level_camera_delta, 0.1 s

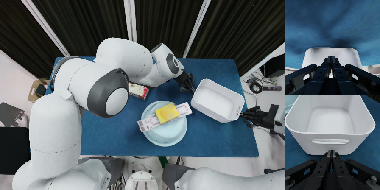R 511 804 207, -61 67 43, 54 -5 84, 1. L 276 805 347, 66 65 -37, 50 -1 87, 1. Camera 858, -1 93 37, 100 1 0

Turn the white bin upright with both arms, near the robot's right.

R471502509497496506499 L517502482497501500499
